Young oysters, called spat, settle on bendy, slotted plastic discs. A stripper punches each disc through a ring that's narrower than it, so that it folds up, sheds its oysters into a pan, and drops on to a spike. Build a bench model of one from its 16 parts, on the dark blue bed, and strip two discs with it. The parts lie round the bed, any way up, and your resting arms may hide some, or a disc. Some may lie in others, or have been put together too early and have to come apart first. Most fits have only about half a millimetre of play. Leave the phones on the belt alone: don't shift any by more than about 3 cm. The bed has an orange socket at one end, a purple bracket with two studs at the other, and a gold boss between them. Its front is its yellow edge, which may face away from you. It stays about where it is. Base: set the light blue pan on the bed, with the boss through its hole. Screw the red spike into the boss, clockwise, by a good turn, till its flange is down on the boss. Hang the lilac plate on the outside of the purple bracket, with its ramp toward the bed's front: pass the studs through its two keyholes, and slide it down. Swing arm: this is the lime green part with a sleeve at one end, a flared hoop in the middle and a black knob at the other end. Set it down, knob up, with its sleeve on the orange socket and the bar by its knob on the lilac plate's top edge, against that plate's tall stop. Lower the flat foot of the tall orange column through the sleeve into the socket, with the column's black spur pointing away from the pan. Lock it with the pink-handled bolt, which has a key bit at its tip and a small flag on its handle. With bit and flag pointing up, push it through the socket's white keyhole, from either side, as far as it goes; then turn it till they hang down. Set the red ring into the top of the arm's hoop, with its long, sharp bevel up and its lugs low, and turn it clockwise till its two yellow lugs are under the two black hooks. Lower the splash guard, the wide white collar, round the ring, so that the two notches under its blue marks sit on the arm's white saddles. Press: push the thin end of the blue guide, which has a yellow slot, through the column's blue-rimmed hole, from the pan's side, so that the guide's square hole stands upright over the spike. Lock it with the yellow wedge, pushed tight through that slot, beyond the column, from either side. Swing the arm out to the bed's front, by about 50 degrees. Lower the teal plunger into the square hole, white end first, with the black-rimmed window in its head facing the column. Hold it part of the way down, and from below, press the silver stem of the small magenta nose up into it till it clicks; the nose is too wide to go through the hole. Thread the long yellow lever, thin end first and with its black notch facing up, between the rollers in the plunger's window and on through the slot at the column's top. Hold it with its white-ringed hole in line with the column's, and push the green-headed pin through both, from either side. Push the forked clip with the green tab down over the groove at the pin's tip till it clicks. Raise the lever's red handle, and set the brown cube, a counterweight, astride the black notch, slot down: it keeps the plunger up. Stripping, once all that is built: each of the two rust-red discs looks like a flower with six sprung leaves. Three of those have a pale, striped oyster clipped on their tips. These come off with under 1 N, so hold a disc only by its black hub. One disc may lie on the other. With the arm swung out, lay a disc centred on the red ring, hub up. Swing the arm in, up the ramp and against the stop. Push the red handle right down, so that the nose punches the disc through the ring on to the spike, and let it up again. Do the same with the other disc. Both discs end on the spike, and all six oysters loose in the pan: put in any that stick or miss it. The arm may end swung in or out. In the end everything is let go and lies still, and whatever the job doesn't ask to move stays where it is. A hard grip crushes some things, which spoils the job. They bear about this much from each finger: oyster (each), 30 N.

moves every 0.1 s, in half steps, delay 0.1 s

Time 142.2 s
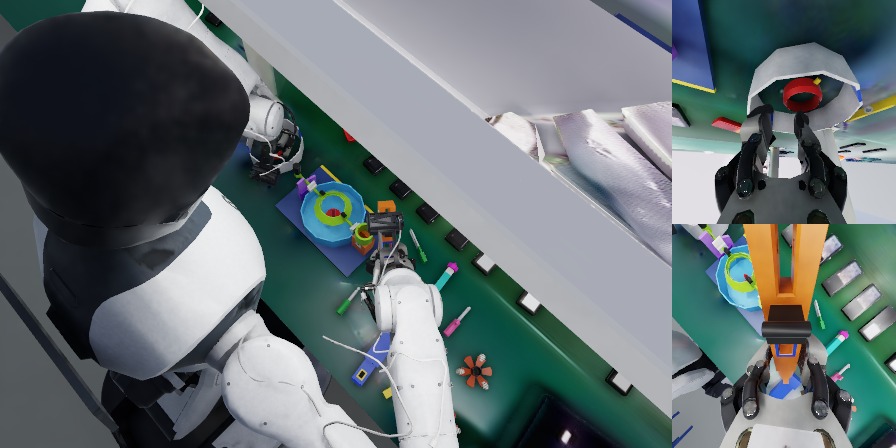C569 R527732322493575566599499512035e531668204 L465768406508596525405500531027e417642406

R491468522527476506490
R489470523527476506490
R488472524526476508490
R487474523526476510490
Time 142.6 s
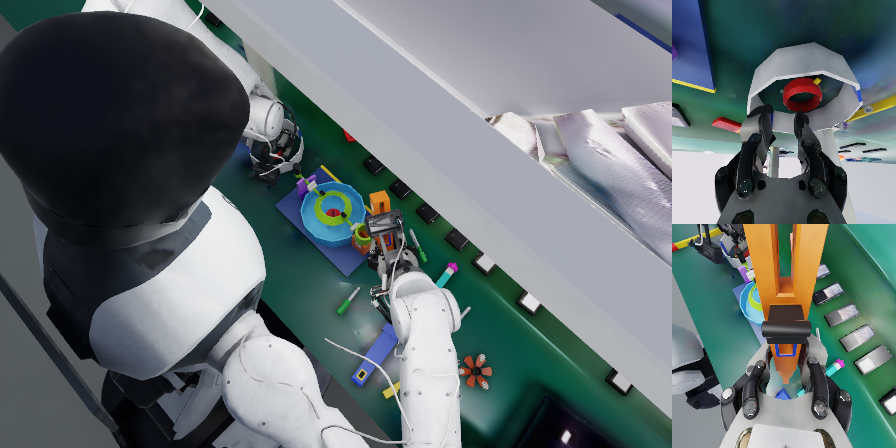C569 R525725327477559577595499530035e530668203 L465768406508596525405500531027e417642406

R485474525526474510490
R484476526524474512490
R483476527523474513490
R483478527523474513490
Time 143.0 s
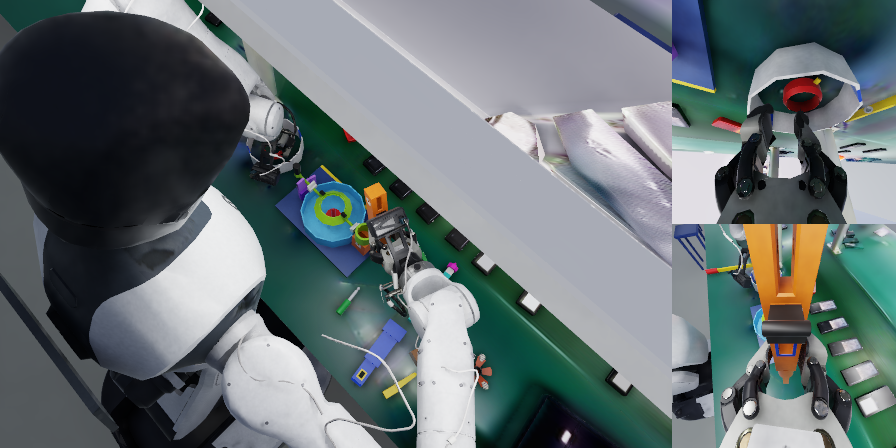C569 R522718333457541580588499547035e534668208 L465768406508596525405500531027e417642406

R481480529523474516490
R481482529522476518490
R485490522515482514490e524520542
R489498515507488510490e515520528
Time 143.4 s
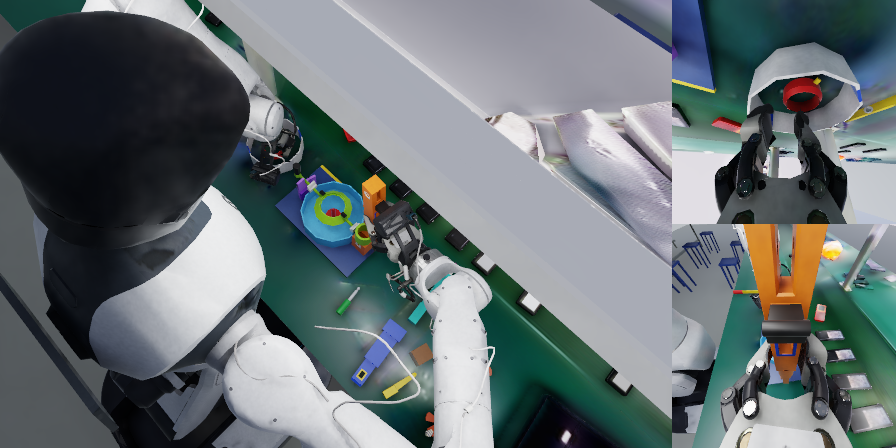C569 R518714338441524577579499561035e540669217 L465768406508596525405500531027e417642406

R490498510506492508490
R490498510506492508490
R490496510506490508490
R490496510506490505490
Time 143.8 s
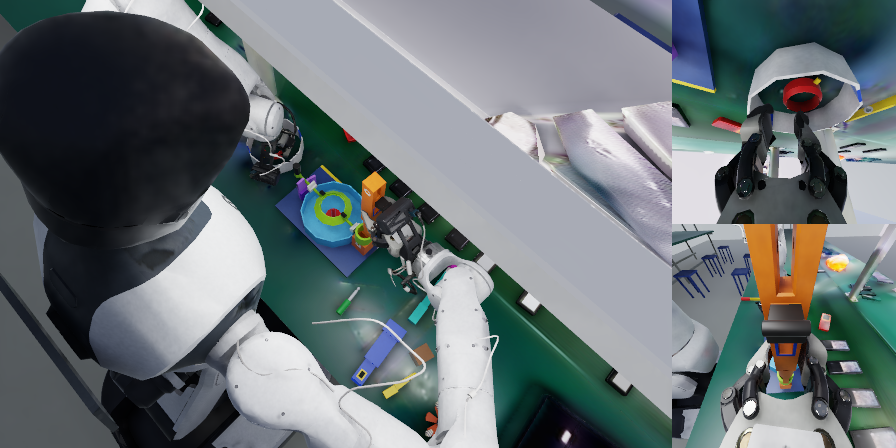C569 R517713340435517574575500566035e542672221 L465768406508596525405500531027e417642406

R493496507504494504490
R496498504
hold
hold
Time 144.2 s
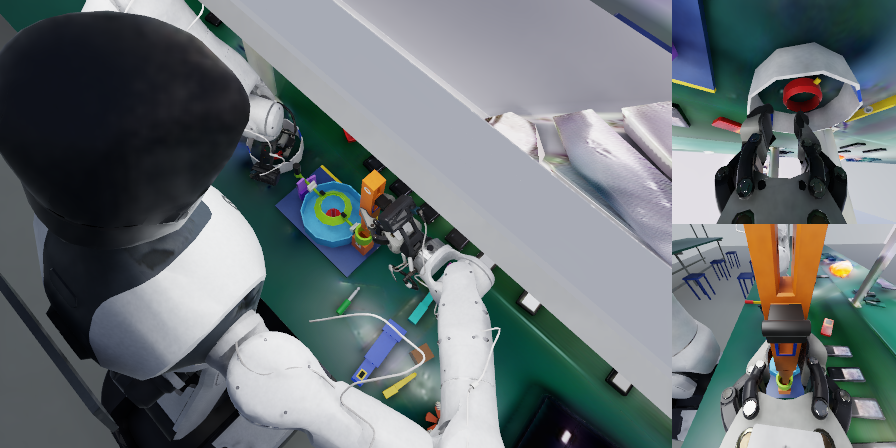C569 R517713341433515573574499568035e544672224 L465768406508596525405500531027e417642406

R496498499
R496498499
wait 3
R499504499501498501490
R497508497500496503490
R501518499
R501524499
